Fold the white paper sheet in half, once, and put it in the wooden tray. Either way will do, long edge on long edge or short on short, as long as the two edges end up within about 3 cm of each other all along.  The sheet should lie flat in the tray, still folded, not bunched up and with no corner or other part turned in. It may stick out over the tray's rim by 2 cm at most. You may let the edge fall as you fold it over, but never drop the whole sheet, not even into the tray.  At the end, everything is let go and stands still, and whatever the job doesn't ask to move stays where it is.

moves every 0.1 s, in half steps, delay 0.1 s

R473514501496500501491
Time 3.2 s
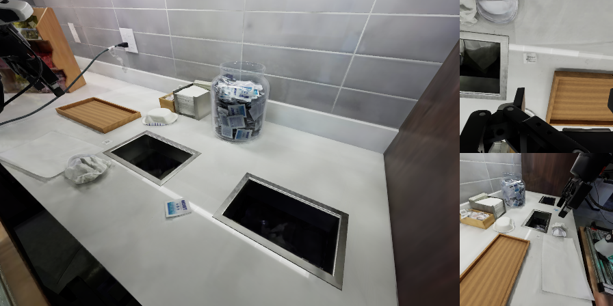C537 R374548381507597525409496541088e335451256

R445526503492498502491
R431534504490498503493
R416538504488500503492
R412540505487500506492
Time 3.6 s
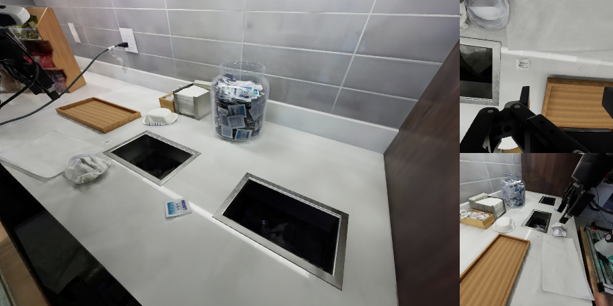C537 R366552382507597522408498539078e336450258

R418538504489502505492
R417538506487502506492
R415536509487502506492
R418532510488502508493
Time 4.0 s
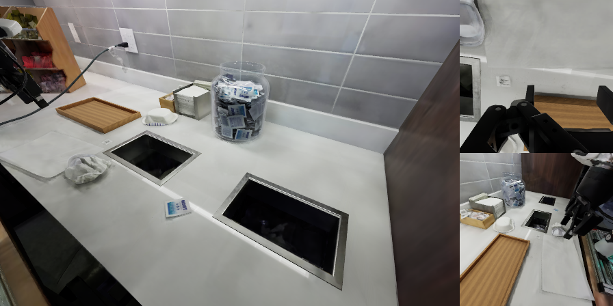C537 R354558382506599516408500538062e336449262

R414532513488502508492
R411534514488500508492
R417532514488500508494
R411534514486502508492
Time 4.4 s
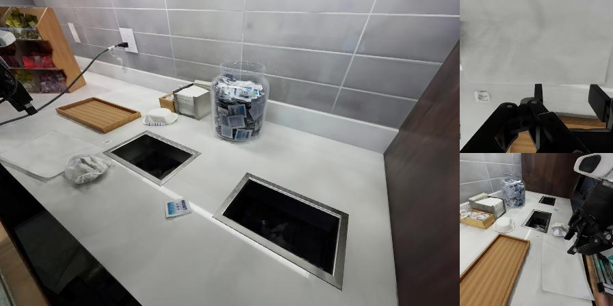C537 R341564382504599510407500537054e338447269

R409534515486502508492
R413532515487502506492
R415536515487502506493
R423538515487502506493
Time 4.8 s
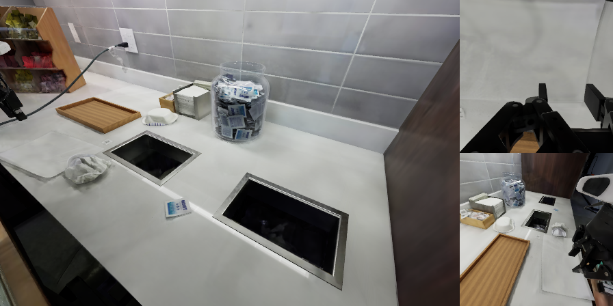C537 R331569383502600505407501536045e339446275

R433536514489502505495
R448530516493502504500
R465528518
R476526519
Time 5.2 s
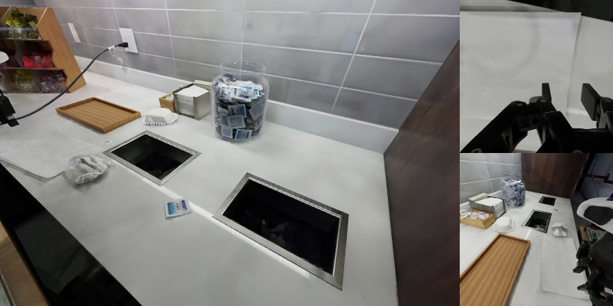C537 R323575383500600500407500536039e340446283

R484526519
R486522518
R488520518
R490518517
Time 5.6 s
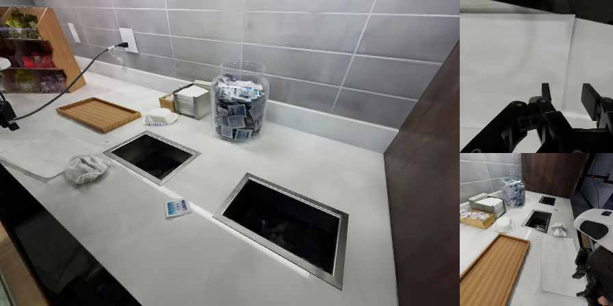C537 R321579383499600499407500536039e341446288

R490516517
R492516517
R494512516
R496506518
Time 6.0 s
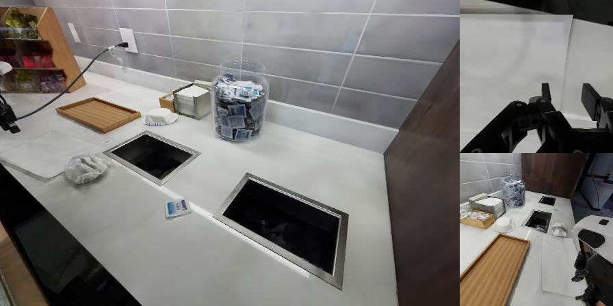C537 R319581383499600499407500536039e342446290

R498502517
R500498516
R502498516
R502498514
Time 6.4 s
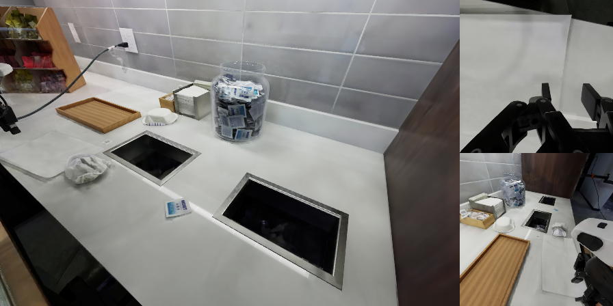C537 R319582384499600499407500536039e342446291

R502498514
R502498514
R502498514
R502498514
R501498512
R500498508
R499500504
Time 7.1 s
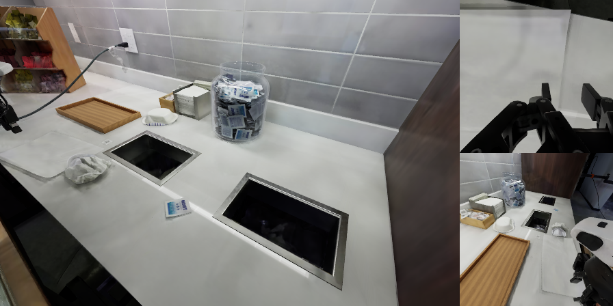C537 R319581385500600500407500537039e342446292

hold
hold
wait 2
R502530501
R502560501
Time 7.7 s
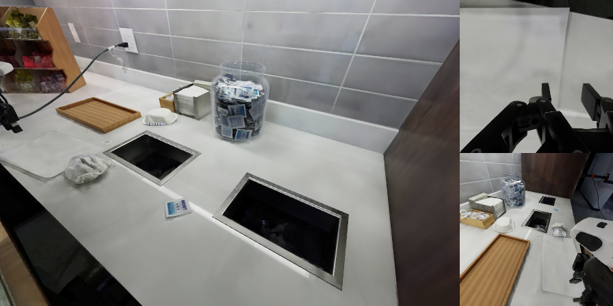C537 R319582386500600501407500537039e343447294

R502568499
R500570494
R500564494
R500548494
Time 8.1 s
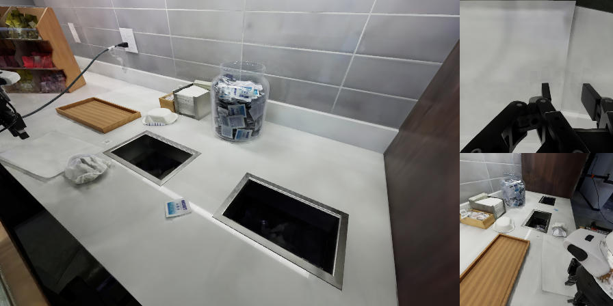C537 R319591387500600501407500537039e345448301

R502536493
R502522493498500501460
R505510495500500500460
R505504496500500500462
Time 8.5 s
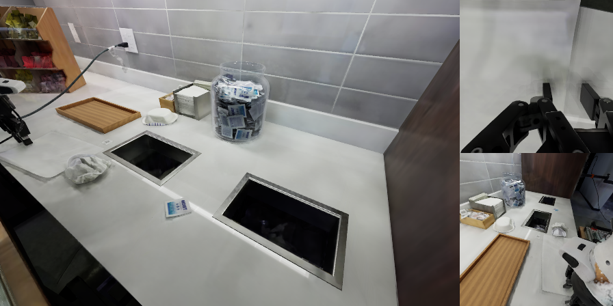C537 R319595386499600500407500537027e347449306

R505502496499500498473
R505502495499500498483
R505502495499500498491
R505502495500500500491
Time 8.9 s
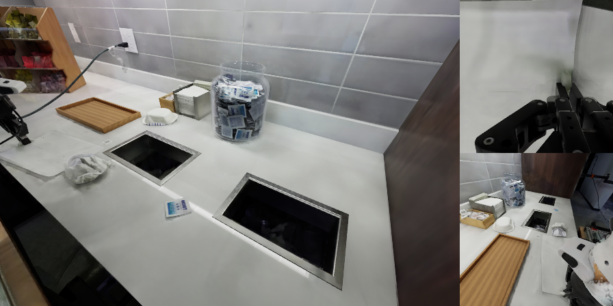C537 R319595387500600500407500537008e347449306

R505502495500500500491
R505502495
R505502495
R505502495
R504502493
R495462497
R487422499
R478382504
R475354501
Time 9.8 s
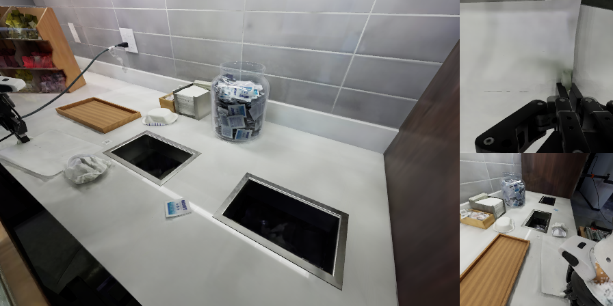C537 R317588389499600500408498539008e345448300

R474340497499496496491
R475340490499494496491
R508360475498494499491
R541380460496494501491
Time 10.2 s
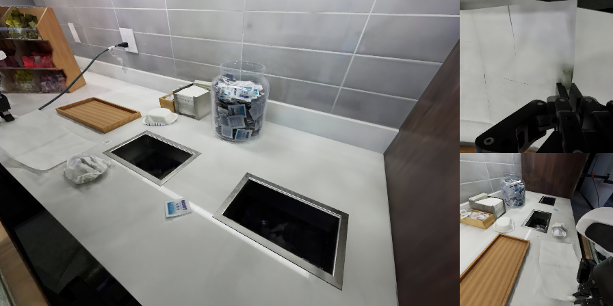C537 R316567390501600501408501539008e340446287

R571422449497496503491
R584454444497496503491
R581480441497496505491
R578500437497494505491
